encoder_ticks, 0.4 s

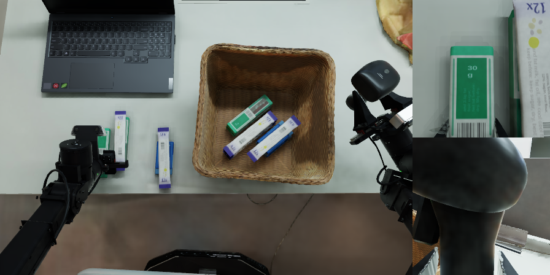R joints -16 111 54 75 -48 13, 496 -295 224, 81 57 17, 58 -82 0, 46. L joints -3 91 44 -10 -3 -3, 364 303 16, 53 2 -85, 5 -100 1, 33. Camera 214 24 914, 23 1 -97, 6 -100 0
1868,3311,2665,2900,1498,2192,46,2013,3088,2547,1940,2013,2013,33

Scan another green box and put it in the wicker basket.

1868,3311,2665,2900,1498,2192,1,1988,2965,2633,1782,2040,2010,22
